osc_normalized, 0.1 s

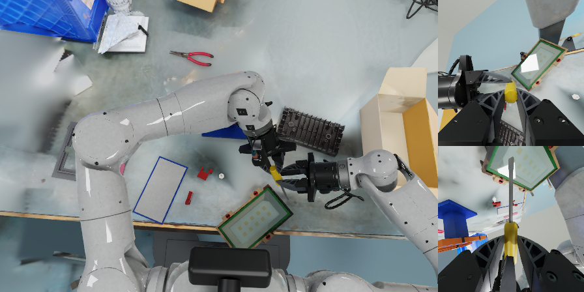R 283 -145 215, -2 90 -44, -94 14 32, 22. L 295 -127 235, -46 -39 -80, 3 89 -45, 22. Camera 99 18 1038, 31 2 -95, 5 -100 0

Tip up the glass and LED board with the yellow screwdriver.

[0.000, 0.000, 0.000, 0.000, 0.000, 0.000, 1.00, 0.000, 0.000, 0.000, 0.000, 0.000, 0.000, 0.19]
